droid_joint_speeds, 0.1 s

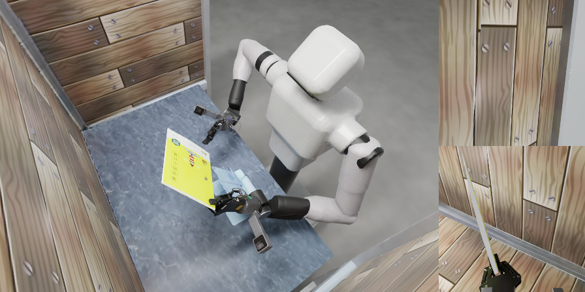R joints -42 61 -18 -118 118 -21 60, 303 -178 251, 74 50 45, 50 4 -86, 44. L joints -1 18 28 -112 -99 -24 -33, 456 120 409, 66 -11 74, -74 7 67, 7. Camera 570 357 1075, -29 -48 -83, -86 51 0

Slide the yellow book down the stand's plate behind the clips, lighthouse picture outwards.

[-0.28, 0.02, 0.26, 0.09, -0.05, 0.30, 0.06, 0.38, 0.03, 0.07, -0.01, -0.04, -0.01, 0.05, 0.00, 1.00]
